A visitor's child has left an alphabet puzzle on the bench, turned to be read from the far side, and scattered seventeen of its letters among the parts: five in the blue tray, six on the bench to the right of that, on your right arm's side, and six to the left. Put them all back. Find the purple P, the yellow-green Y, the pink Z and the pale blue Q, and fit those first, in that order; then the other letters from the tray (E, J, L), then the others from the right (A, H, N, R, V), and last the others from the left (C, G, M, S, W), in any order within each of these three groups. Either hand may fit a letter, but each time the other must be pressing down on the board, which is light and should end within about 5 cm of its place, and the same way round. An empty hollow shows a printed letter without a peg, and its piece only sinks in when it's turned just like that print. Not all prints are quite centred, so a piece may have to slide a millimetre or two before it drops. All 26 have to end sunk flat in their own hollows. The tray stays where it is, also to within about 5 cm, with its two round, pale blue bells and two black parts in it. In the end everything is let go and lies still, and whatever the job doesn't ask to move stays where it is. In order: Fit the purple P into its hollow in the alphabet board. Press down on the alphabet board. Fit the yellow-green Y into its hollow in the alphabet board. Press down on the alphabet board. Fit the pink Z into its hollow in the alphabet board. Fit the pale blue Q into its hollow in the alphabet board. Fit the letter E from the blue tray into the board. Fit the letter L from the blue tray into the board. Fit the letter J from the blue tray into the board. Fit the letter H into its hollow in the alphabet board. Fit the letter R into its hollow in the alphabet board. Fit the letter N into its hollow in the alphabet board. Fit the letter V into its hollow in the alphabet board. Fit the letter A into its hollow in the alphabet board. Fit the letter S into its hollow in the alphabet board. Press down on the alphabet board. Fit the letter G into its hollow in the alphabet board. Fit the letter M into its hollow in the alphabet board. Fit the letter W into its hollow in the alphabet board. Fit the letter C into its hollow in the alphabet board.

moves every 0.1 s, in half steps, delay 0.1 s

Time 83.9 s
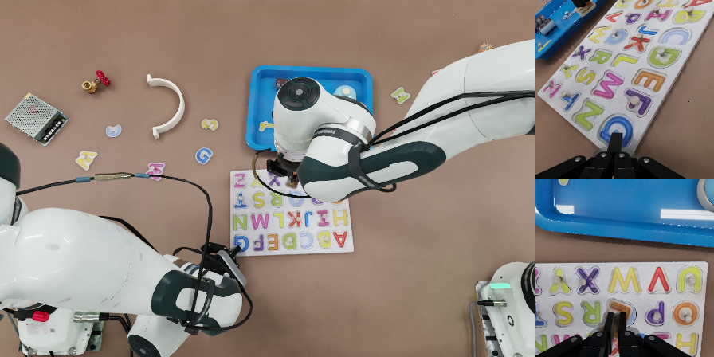C569 R509740342502600498600498509009e598604309 L475755306537569562556536425000e418598277

R479488414504464504492 L490528496
R479488416504464504492 L490528496
R479488418504466504492 L490528496
R477490416504466504492 L490528496
R477492418504466504492 L490528496
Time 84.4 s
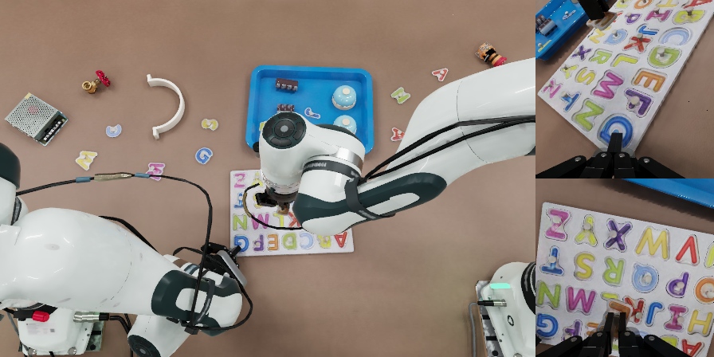C569 R503740326501600498596499528009e596603305 L475755306537569562556536425000e418598277

R485494442504474502492 L490528496
R487502450504478502492 L490528496
R489508458504482502492 L490528496
R489512458504482502492 L490528496
R491512466502486502492e494506506 L490528496
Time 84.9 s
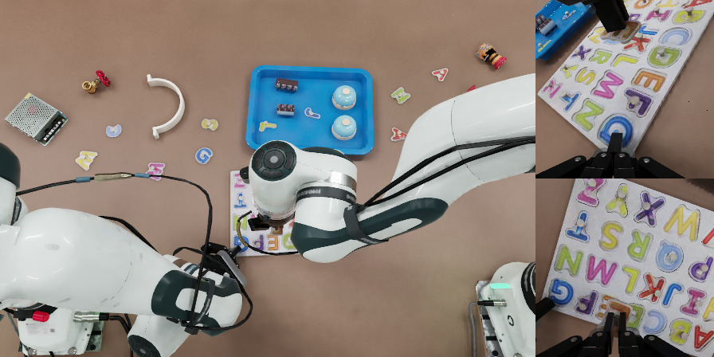C569 R499740315501600500592499540009e594603303 L475755306537569562556536425000e418598277

R492520476502488502492e492510512 L490528496
R492526484500492504492 L490528496
R492528492500494504492 L490528496
R490528494 L490528496
R490520494 L490528496
